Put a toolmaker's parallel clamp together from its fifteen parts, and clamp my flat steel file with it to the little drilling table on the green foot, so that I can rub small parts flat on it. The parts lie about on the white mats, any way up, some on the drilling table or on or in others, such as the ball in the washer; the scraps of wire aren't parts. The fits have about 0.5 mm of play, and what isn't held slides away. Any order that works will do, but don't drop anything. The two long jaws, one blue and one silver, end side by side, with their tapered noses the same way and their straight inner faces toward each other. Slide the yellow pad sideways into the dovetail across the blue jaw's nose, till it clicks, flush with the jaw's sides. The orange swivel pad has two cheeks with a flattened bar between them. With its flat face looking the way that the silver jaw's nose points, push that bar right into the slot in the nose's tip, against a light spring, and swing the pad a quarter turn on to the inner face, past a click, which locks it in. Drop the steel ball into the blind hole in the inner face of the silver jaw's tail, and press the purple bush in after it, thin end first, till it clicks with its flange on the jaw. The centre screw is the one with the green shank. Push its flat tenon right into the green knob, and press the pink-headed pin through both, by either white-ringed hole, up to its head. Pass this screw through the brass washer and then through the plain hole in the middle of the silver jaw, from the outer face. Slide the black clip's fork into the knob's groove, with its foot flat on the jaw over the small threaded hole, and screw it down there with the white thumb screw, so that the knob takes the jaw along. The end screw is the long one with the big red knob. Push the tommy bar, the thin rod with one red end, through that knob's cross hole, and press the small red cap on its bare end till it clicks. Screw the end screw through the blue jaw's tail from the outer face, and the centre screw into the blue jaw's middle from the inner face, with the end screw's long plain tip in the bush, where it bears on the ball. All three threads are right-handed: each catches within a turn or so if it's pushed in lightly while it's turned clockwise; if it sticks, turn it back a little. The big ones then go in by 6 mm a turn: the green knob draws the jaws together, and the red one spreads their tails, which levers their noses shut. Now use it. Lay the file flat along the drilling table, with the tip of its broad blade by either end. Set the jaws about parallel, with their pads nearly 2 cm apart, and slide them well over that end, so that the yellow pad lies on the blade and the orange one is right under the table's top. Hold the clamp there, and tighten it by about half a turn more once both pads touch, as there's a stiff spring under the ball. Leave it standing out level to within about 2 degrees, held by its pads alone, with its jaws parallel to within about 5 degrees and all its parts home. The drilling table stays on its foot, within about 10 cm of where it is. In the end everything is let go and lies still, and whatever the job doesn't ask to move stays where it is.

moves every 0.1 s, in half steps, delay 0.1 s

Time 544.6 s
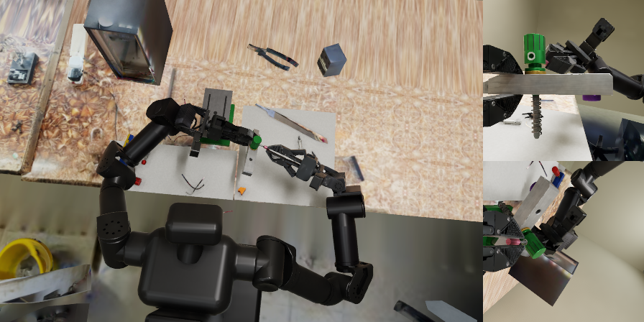C574 R521801348412505547538447576009e580821236 L512811358595520474476596484026e391819330

R493500503
R492500500
R500500500
R500500500
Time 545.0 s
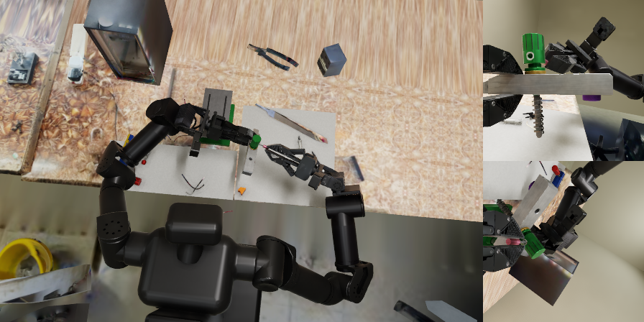C574 R521800348412505548538447576009e580821236 L512811359595520474476596484026e391819330

L503500497
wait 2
R496500499
R492500498500500502492
R492502500
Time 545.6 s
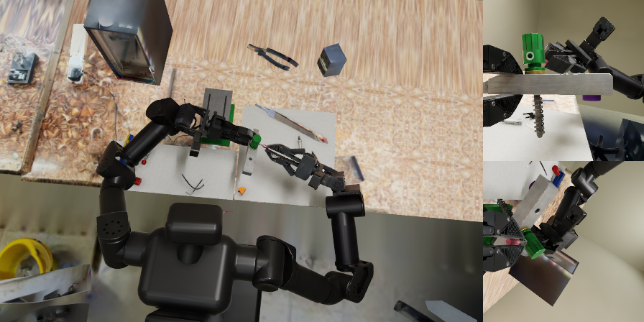C574 R521800348412506547538447576009e581821236 L512811359595520474476596484026e391819330

R492502498486496507492 L501500496
R494502499473494510492 L501500494
R495500497469492509492 L503500495
R495500497469492509492 L504500493
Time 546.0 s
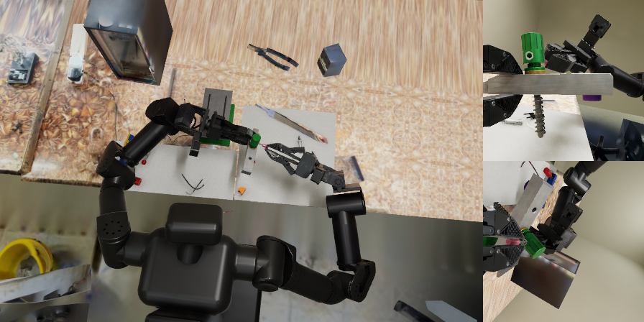C574 R520800349411506545539459583009e582819237 L512811359595520475476596484026e391819330

R495502497496498501492 L504500493
R498502498523504491492 L501500496
R499502496529506490492
R498504498529506490492
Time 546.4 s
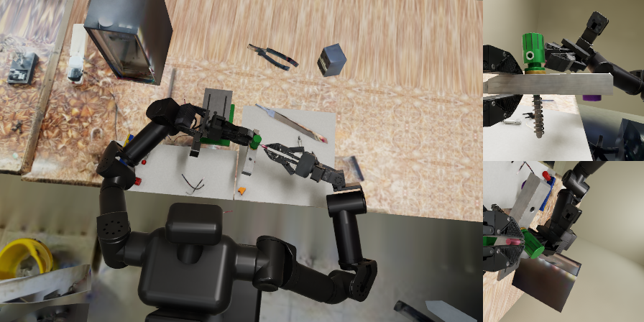C574 R520800349411507545538457582009e582818237 L512811358595520474476596484026e391819330

R498504498529506490492
R500504498528506492492
R502504498528506492491
R502504500528506492492
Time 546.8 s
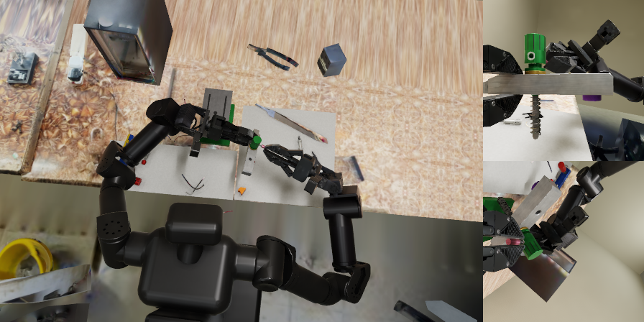C574 R519800348413503550537437568009e579823236 L512811358595520474476596484026e391819330

R502502500504502501492
R503502503477496509492
R502502500469494509492
R502502500470494507492
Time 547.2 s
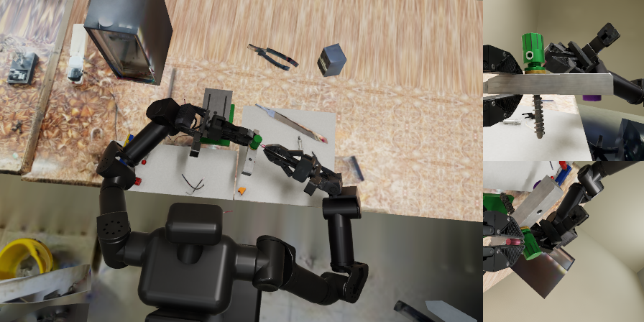C574 R520800348413502550538439570009e578825236 L512811358595520474476596484026e391819330

R500502498483496504491
Re500502502
hold
hold
